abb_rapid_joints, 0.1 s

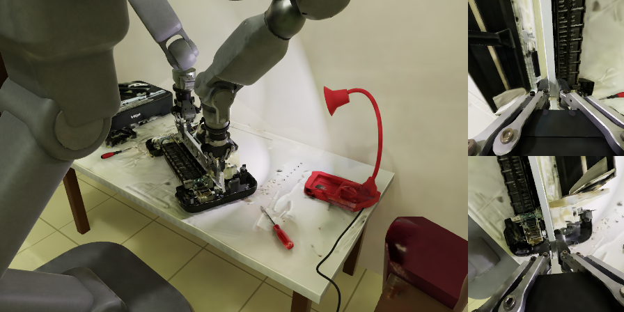R joints 20 56 -105 106 92 -30 26, 333 -102 92, 13 13 -98, 88 -48 5, 15. L joints -30 -76 119 -81 -40 14 29, 429 151 84, -2 1 -100, -89 46 2, 14. Camera -323 -752 716, 64 57 -52, 67 -74 0
T_ROB_R: MoveAbsJ [19.6,56.4,-105.2,105.5,92.0,-29.7,25.6], vmax, fine, tool0;
T_ROB_R: g_MoveTo 14.5;
T_ROB_L: MoveAbsJ [-29.6,-76.1,118.7,-81.2,-39.8,13.9,28.9], vmax, fine, tool0;
T_ROB_L: g_MoveTo 13.9;

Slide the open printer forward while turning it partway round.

T_ROB_R: MoveAbsJ [16.3,57.3,-103.3,108.8,100.2,-27.6,34.0], vmax, fine, tool0;
T_ROB_R: g_MoveTo 12.7;
T_ROB_L: MoveAbsJ [-29.3,-76.9,117.6,-78.8,-34.0,10.0,31.2], vmax, fine, tool0;
T_ROB_L: g_MoveTo 12.5;
